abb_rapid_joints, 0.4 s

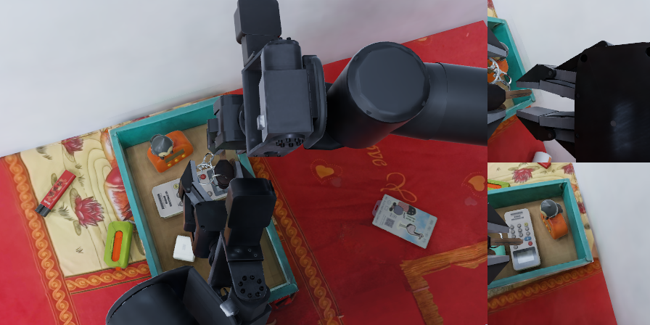R joints -55 -37 70 -111 -141 9 -79, 416 -23 174, 23 22 -95, -19 -95 -27, 24. L joints -10 28 -57 -126 33 40 61, 391 7 147, 91 -10 -40, -22 -94 -25, 55. Camera 145 44 840, 34 -11 -94, -30 -95 0
T_ROB_R: MoveAbsJ [-55.4,-36.9,69.7,-111.5,-140.7,9.2,-78.6], vmax, fine, tool0;
T_ROB_R: g_MoveTo 24.2;
T_ROB_L: MoveAbsJ [-10.3,27.7,-56.8,-125.5,33.1,40.4,60.6], vmax, fine, tool0;
T_ROB_L: g_MoveTo 55.3;

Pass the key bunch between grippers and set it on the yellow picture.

T_ROB_R: MoveAbsJ [-54.3,-57.5,66.3,-124.0,-139.7,24.7,-61.3], vmax, fine, tool0;
T_ROB_R: g_MoveTo 38.4;
T_ROB_L: MoveAbsJ [-9.2,48.7,-50.1,-134.0,41.3,34.9,42.3], vmax, fine, tool0;
T_ROB_L: g_MoveTo 40.5;
